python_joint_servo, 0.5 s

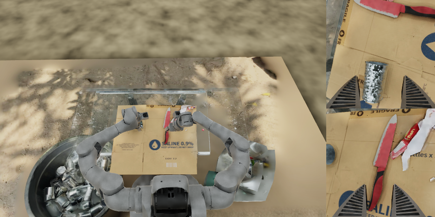R joints 9 -43 -71 -98 137 -40 -63, 531 -37 90, 24 25 -94, 13 -97 -23, 58. L joints -10 50 71 -111 9 71 -66, 572 202 116, 28 -3 -96, -93 -25 -27, 98. Camera -100 27 1377, 54 -1 -84, -2 -100 0
right.servo_j([0.156, -0.745, -1.238, -1.719, 2.390, -0.704, -1.103])
right.gripper.move(0.058)
left.servo_j([-0.182, 0.872, 1.241, -1.940, 0.155, 1.239, -1.147])
left.gripper.move(0.098)

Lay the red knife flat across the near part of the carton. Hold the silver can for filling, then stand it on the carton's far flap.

right.servo_j([0.363, -0.621, -1.508, -1.578, 2.539, -0.507, -1.107])
right.gripper.move(0.059)
left.servo_j([-0.427, 0.704, 1.534, -1.753, 0.113, 1.262, -1.177])
left.gripper.move(0.099)
